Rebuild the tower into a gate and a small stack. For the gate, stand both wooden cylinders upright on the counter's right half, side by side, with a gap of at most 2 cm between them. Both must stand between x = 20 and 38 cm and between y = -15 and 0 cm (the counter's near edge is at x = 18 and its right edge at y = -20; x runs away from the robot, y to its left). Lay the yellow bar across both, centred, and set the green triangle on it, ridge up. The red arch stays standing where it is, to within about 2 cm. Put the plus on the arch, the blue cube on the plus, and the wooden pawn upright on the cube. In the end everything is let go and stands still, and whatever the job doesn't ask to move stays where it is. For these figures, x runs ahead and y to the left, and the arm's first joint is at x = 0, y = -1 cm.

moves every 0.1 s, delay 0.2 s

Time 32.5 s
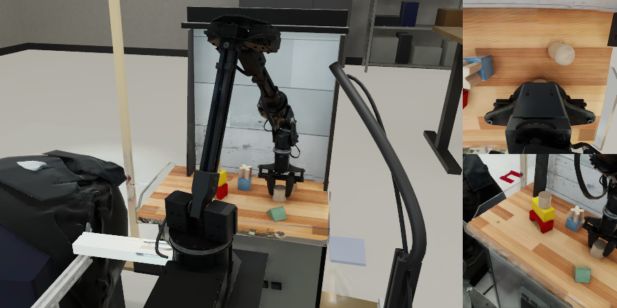C523 R527609447501600503402500521038

hold
hold
hold
R501490501
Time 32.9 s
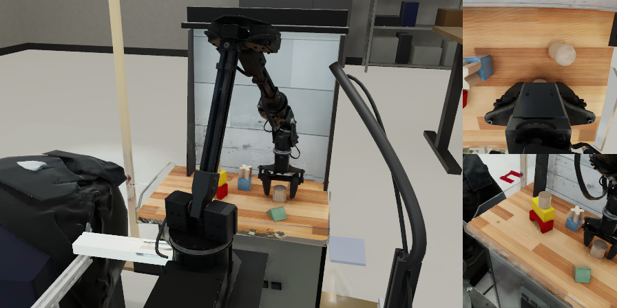C523 R527609447501600502402500521048

R502479503501499500500
R497467504502491499500
R492458505502483497500
R479453509502478497500
R466453511502475498500
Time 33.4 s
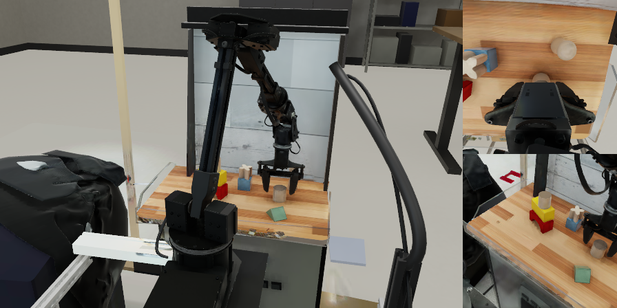C523 R526602446499600499401499513048

R453461512502472499500
R448467513503472498500
R445478512502473499500
R443485512502473499500
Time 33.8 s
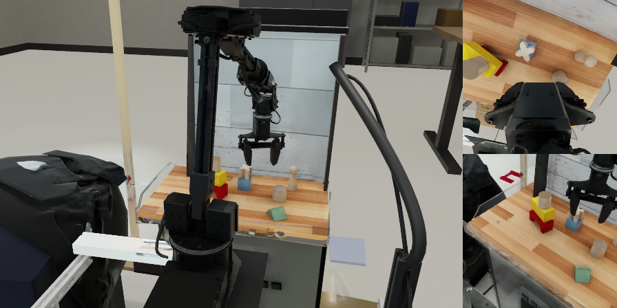C523 R508587450500600500403500475048

R452496510502479500500
R461504509502483501500
R478506504501490500500
R489506500500495500500
